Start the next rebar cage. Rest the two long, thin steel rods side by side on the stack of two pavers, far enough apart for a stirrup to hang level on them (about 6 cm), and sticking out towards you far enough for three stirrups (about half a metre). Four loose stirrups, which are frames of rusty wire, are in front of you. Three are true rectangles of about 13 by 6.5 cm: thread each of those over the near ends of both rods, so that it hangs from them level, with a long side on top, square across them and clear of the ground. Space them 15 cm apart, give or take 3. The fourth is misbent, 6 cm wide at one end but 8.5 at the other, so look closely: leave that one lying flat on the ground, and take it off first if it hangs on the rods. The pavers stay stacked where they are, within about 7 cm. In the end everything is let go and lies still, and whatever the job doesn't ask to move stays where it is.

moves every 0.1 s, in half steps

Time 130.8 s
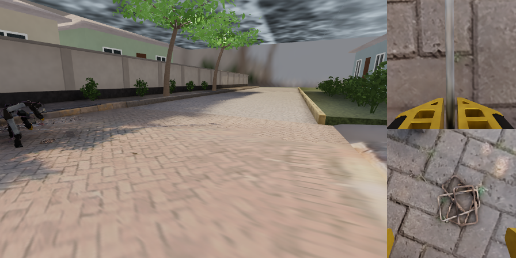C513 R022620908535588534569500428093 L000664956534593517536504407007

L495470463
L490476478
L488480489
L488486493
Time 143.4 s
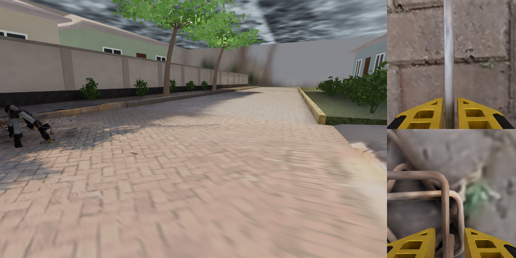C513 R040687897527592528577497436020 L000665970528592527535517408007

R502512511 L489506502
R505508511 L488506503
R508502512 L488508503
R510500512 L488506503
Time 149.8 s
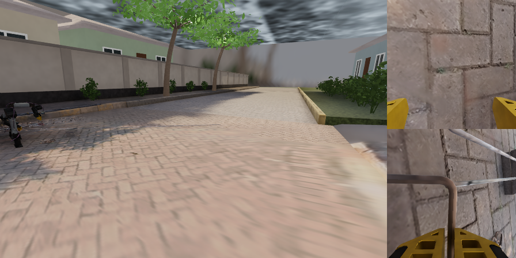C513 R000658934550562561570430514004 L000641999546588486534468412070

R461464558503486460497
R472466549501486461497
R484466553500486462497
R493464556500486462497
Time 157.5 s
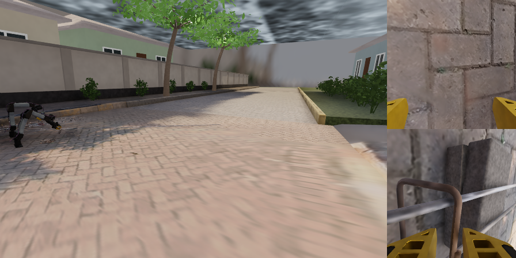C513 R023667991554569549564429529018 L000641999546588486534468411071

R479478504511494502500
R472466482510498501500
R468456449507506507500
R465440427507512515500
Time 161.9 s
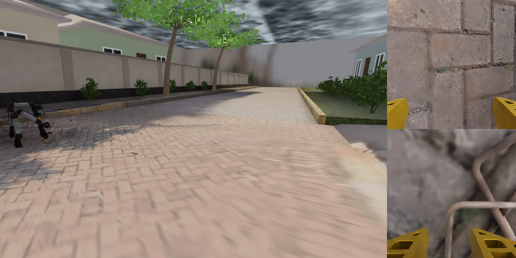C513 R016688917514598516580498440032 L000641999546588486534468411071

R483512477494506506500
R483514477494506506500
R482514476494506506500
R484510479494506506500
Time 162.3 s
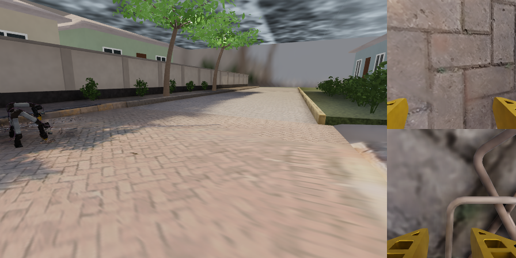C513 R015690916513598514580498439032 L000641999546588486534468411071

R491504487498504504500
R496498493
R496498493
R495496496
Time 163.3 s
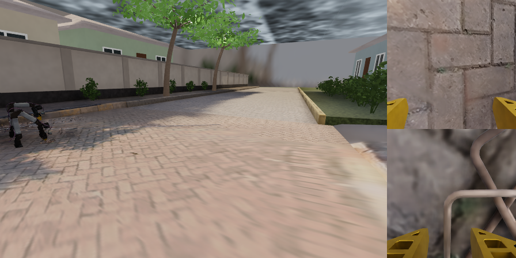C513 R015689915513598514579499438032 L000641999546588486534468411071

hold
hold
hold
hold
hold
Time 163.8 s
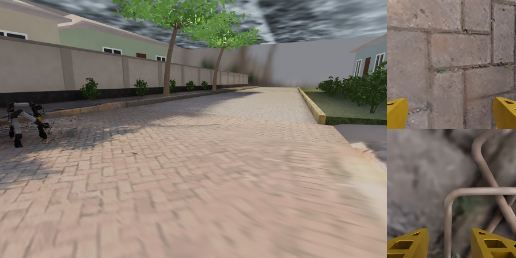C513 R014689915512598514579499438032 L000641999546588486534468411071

R501500502500500500468
R501500502500500500468
R501500502500500500487
hold
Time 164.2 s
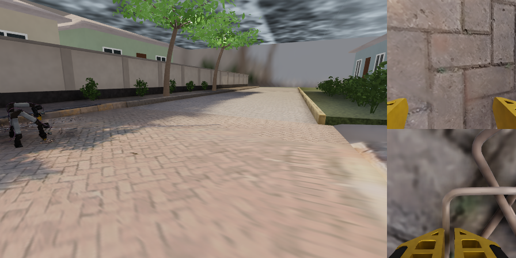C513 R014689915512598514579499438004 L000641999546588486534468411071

hold
hold
R490478492
R476456482
R496426493499496498497
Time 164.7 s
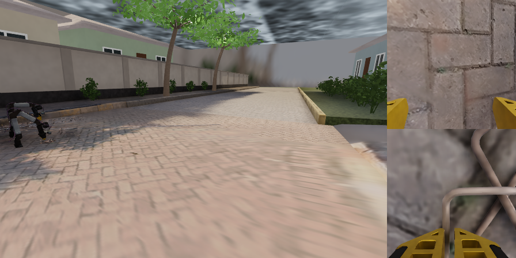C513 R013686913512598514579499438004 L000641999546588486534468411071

R523408509499492498497
R555428527498488501497
R574458531498482501497
R578492526493478504497
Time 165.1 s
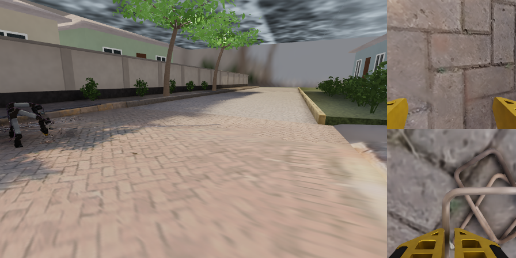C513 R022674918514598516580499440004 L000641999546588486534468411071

R552506514492480505497
R560502519497476502497
R571500521500474500497
R580502525500474500497
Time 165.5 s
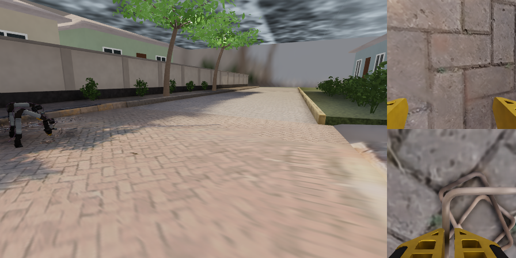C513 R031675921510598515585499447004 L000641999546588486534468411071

R585504526499474498497
R582504528500472500497
R582504528500472500497
R584512527500474500497
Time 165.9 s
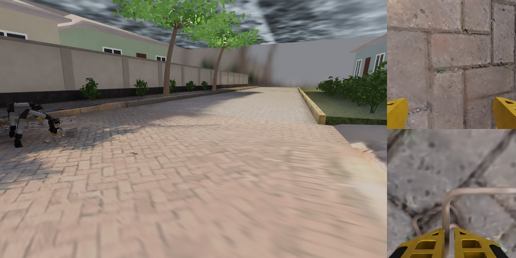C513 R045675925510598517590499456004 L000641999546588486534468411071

R581520527498474501497
R582524528498474501497
R567546523499478503497
R552566519499484503497
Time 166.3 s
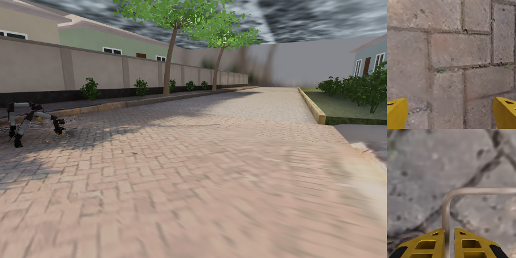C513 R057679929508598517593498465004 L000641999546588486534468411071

R526578507498488504497
R516578506500492500497
R509562504502494496497
R504556500504494495497
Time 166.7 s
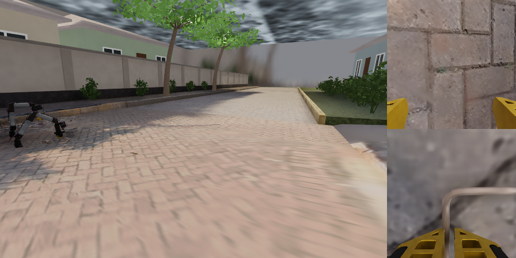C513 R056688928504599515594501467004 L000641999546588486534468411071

R508540502504494495497
R516524506506496494497
R520512509505496492516
R516512506504496495516
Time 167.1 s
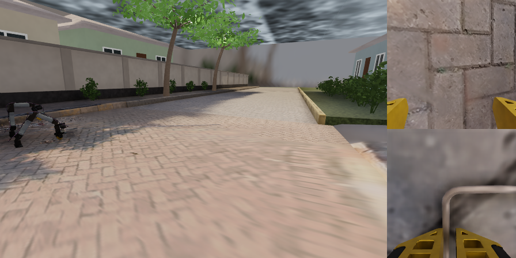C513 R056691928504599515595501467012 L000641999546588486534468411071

R513512506504496495512
R512512504
R508512502
R504512500
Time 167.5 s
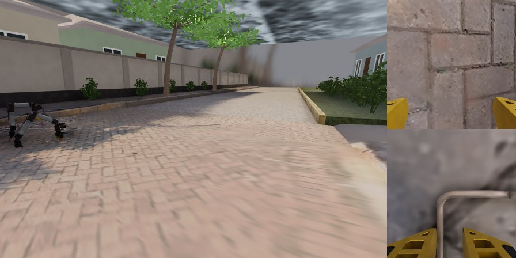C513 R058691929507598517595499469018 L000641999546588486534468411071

R493490500503494501500
R484466501504490502500
R479438490510484501500
R482410479515478498500
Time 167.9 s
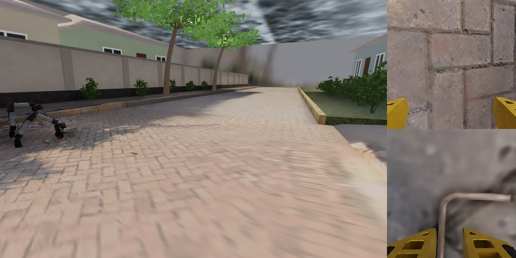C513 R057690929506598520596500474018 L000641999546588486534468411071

R469412451515476498500
R456428431515478498500
R446458430510480501500
R445476433510480501500
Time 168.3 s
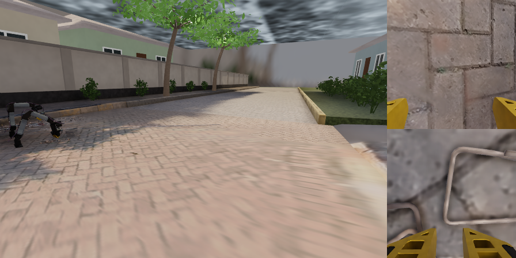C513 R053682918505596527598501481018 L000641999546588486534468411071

R452480436511478498500
R457478440513480494500
R475490457512484492500
R488504477511486491500
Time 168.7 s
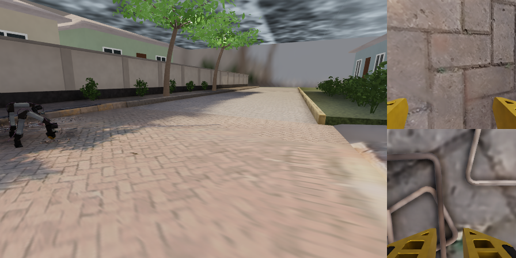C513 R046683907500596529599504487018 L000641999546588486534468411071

R494516490509488492500
R498510497507492493500
R500506500506494491500
R502504503505496492500
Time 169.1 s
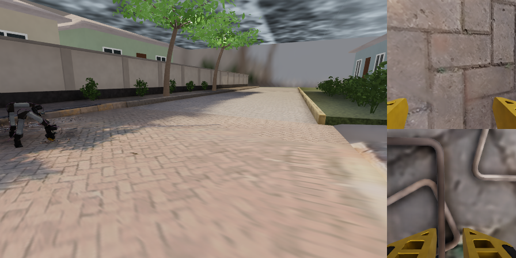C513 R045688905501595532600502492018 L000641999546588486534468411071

R498506504504498495500
R498502504
R498502504
R494504502
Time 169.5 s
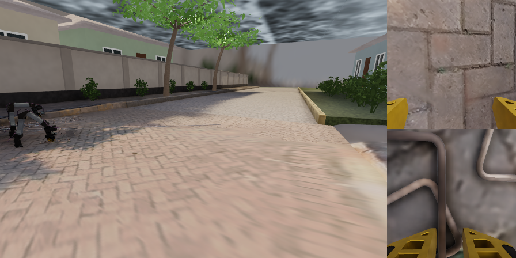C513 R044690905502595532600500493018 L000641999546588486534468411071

R492506503
R488508500
R488506500
R488506500
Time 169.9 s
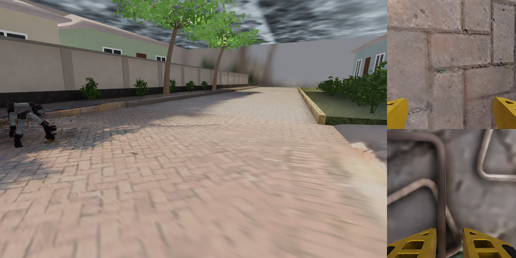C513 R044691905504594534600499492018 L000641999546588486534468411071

R488506500
R488506500
R487506499
R488506500
R488506500
R488506500
R484504501499500503496
R481502500
R483504499499500503492
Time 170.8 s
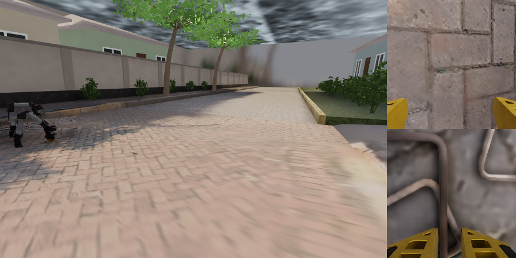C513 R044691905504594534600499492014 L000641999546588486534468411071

R488506500499500503494
R488506500498500504488
R493506500497500502491
R499506498
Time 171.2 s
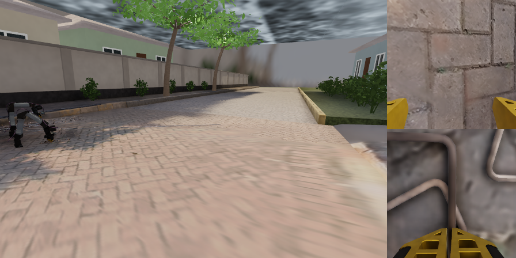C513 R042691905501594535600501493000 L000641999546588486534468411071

R501506497
R499506498
R501506497
R487484494
R475460490
R470420498497498495500
R472380508498498494500
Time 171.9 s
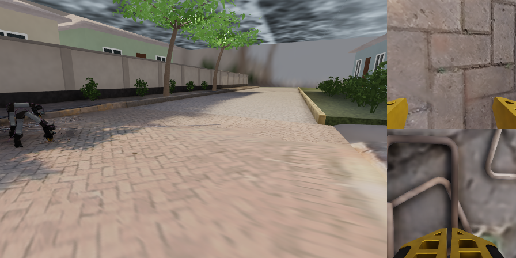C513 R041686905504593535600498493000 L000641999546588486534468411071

R451374527502494489500
R432384546505490485500
R409414546506490487500
R399442536504492491500
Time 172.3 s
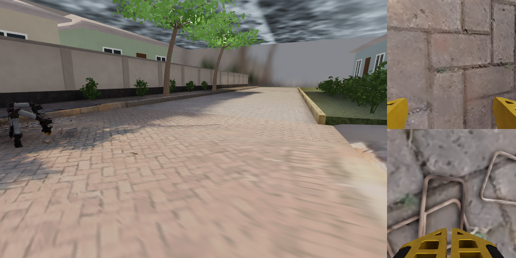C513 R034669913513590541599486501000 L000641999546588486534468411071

R405464525503496493500
R411468524504498491500
R415464523503500486500
R420462523505500485500
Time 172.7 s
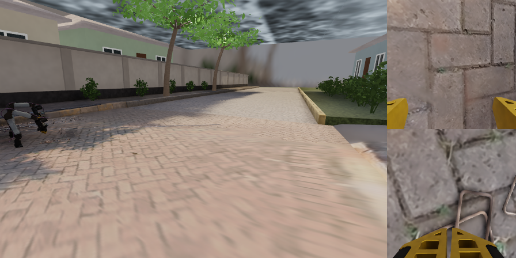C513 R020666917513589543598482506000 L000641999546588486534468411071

R423460521507500481500
R425464517508502479500
R433468514508502479500
R437466512509504477500
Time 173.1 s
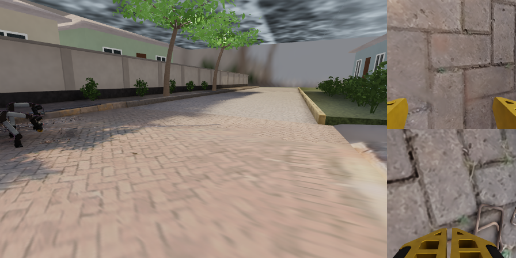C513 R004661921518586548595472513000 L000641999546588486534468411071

R438466511510504475500
R442468509509506477500
R442466506511508476500
R443468503511510476500
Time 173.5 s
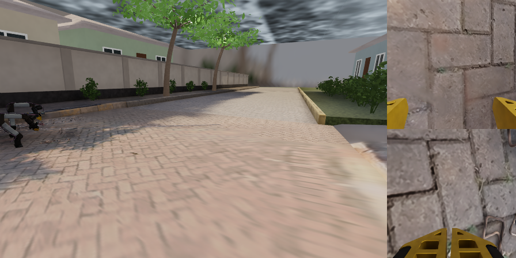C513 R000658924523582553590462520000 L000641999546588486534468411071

R441472500511510476500
R440476496509514477500
R444480491508518476500
R442482487508518476500
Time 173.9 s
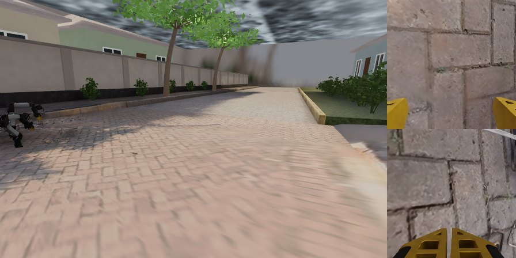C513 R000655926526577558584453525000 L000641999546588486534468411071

R474482486509522480500
R477480486511524481500
R470478491512524478500
R442474494514514477500
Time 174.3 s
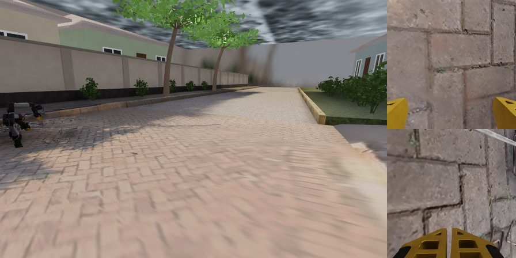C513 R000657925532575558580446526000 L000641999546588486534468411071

R460466497517516482500
R464458499523518483500
R460456500524516482500
R442458502522512479500
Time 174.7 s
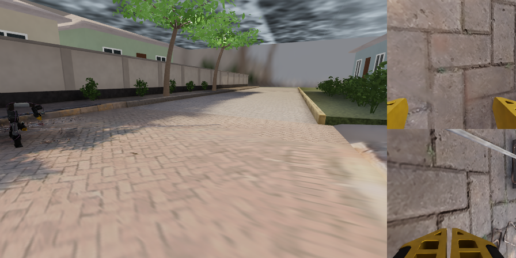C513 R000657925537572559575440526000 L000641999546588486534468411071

R458462501520512483500
R459460507521512482500
R455458512522508479500
R436458519520504475500
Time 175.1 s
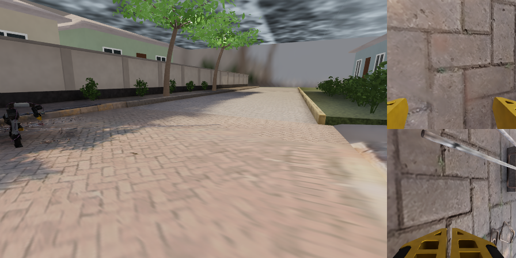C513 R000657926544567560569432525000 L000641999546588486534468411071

R454460517519504478500
R463458531519502478500
R464458544519500474500
R454460558518496469500
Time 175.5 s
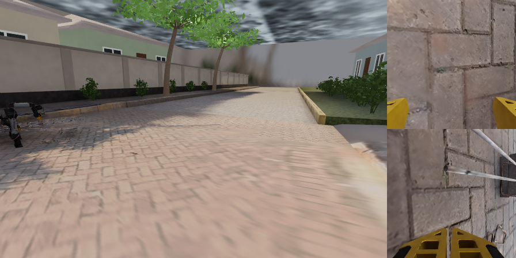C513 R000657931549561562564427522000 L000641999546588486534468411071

R463462550517494470500
R477462553516494473500
R488458555513494473500
R488460560512494474500
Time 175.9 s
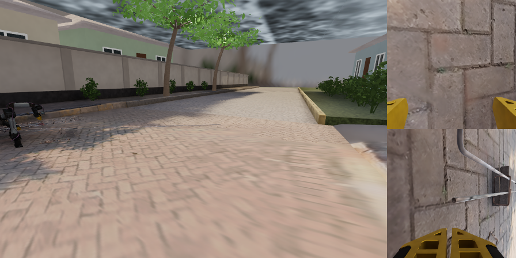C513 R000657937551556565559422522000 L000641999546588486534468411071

R493464556513494475500
R496466550512494478500
R493466545513494482500
R493464538515496486500
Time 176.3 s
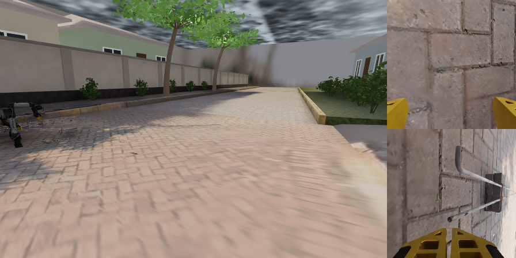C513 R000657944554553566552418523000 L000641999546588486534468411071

R495466534515498486500
R499468532513498487500
R502472532513498487500
R502472532513498487500
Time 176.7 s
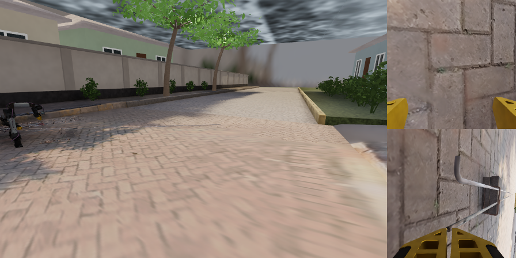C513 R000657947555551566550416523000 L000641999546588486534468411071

R500472533515498486500
R499470529513498487500
R501468523514498489500
R500466519513498491500
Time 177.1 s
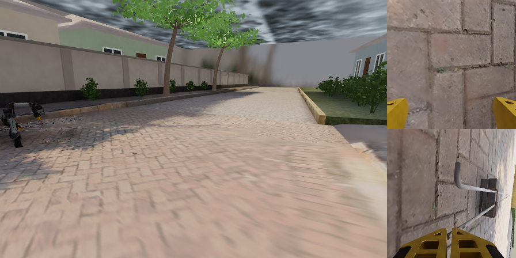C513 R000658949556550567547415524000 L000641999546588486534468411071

R501466516513500491500
R502466515513500491500
R501466513513500491500
R505472508511500491500
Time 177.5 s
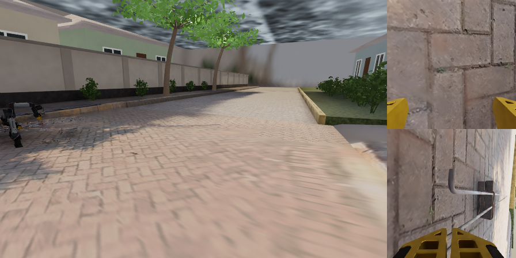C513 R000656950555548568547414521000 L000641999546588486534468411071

R508482505507500493500
R507490500503500493500
R506496498
R505498497
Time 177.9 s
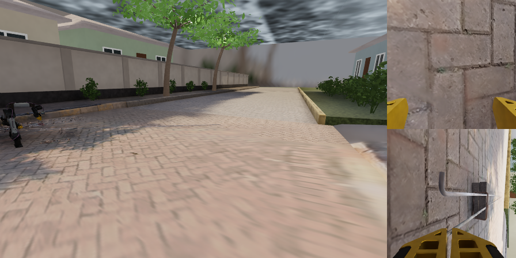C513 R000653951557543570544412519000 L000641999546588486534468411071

hold
hold
hold
hold
R512504474500502507526
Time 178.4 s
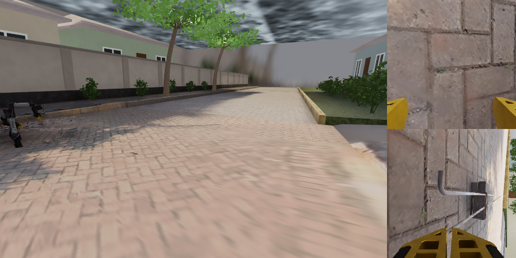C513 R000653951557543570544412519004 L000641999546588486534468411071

R525508446499504513526
R538508421496504519518
R542500407495504529500
R535494406495504534500
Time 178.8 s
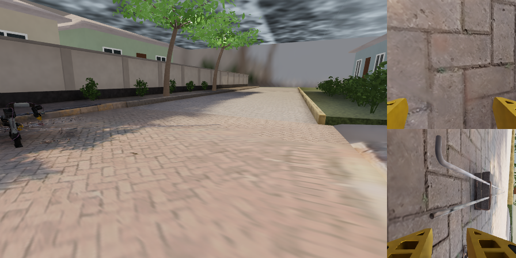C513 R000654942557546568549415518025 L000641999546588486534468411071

R547502418493506538500
R559514429489508538500
R555518446488508534500
R554518470492508536500
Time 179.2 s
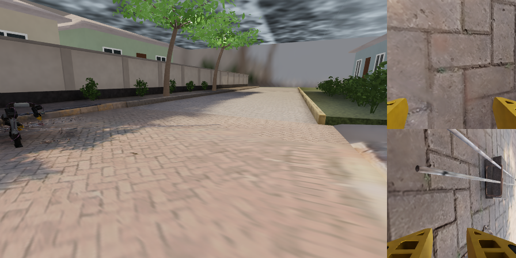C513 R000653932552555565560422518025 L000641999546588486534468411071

R560522493492508536500
R563526502491506534500
R558522508492500536500
R552522512494496535500
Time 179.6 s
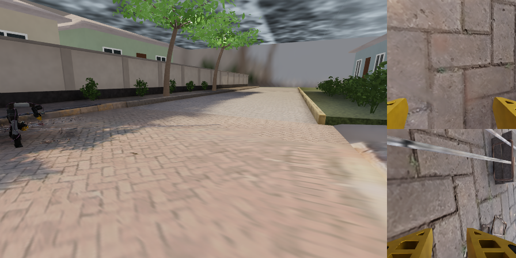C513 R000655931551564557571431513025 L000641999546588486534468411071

R554524513494494535500
R552524514495492534500
R547522515497488533500
R546520516498486534500
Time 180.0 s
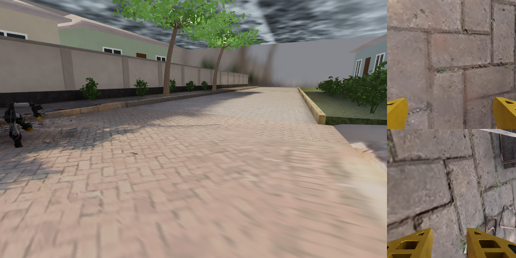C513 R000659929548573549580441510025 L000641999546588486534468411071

R517514520501484528500
R517512520503482527500
R525512520506482527500
R549512514505488530500
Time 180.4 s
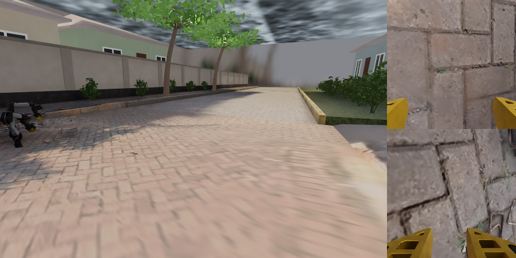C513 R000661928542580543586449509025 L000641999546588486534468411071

R531506518510484527500
R526506522512480526500
R529506519512480526500
R547506515512486526500
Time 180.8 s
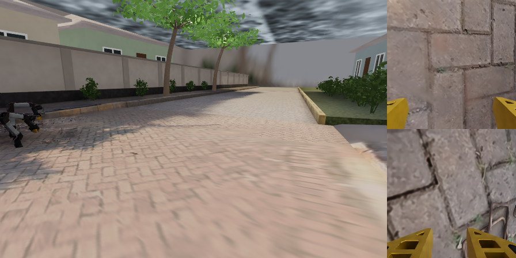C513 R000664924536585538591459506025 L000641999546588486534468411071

R533502522513482520500
R531502523513480520500
R538498523516480521500
R558494517517486520500
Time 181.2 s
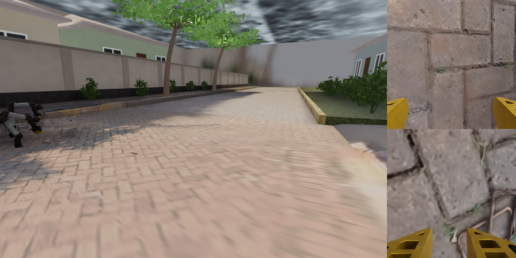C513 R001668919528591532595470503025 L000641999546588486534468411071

R546486528521484515500
R545486526520482513500
R549488521519482514500
R563492510517488515500
